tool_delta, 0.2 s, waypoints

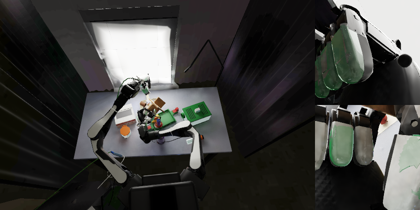R -57 1106 617, 75 40 52, 64 -29 -71, 7, tips 47 88 66, 47 55 69, 23 73 8, 36 71 -7, 49 71 -22. L -83 959 693, 68 73 -7, 11 -1 99, 29, tips 28 -100 76, 28 -44 79, 18 -73 13, 35 -70 1, 50 -70 -13. Camera 1280, -2 86 51, 100 2 0

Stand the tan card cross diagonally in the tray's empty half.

R500500500500500500493t500500500i500500500l500500500 L487496513496511486508m500500500
